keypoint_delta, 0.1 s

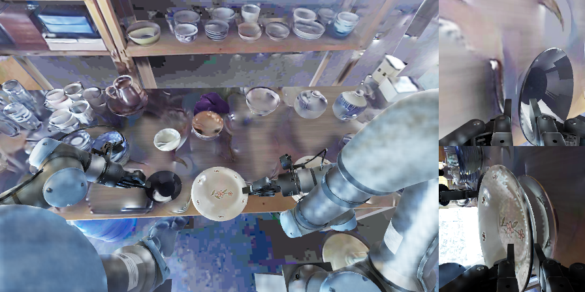R 113 670 232, -91 41 -4, 41 91 2, 21. L -247 693 260, 56 83 5, 83 -56 3, 20. Camera 753, 2 85 53, 100 -3 0

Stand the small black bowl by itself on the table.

R500500500502504500498496500 L499500500505497500498503499
